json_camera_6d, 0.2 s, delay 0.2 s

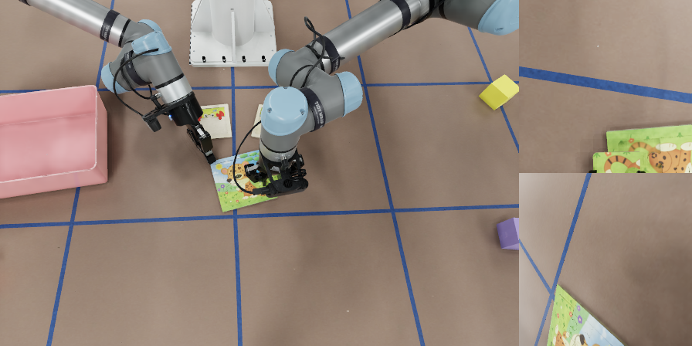R -127 -37 888, 38 82 42, -44 -24 87, 0. L 31 17 852, -4 41 91, -98 18 -12, 39. Camera 815, 4 -41 -91
{"right": {"position": [-0.127, -0.037, 0.888], "rotation": [-0.815, 0.515, -0.266, -0.436, -0.241, 0.867], "gripper": 0.000}, "left": {"position": [0.031, 0.017, 0.852], "rotation": [0.219, 0.892, -0.395, -0.975, 0.185, -0.123], "gripper": 0.039}}

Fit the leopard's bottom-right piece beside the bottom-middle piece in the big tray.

{"right": {"position": [-0.127, -0.037, 0.888], "rotation": [-0.815, 0.515, -0.267, -0.436, -0.241, 0.867], "gripper": 0.000}, "left": {"position": [0.007, 0.028, 0.852], "rotation": [0.289, 0.876, -0.385, -0.957, 0.249, -0.151], "gripper": 0.000}}
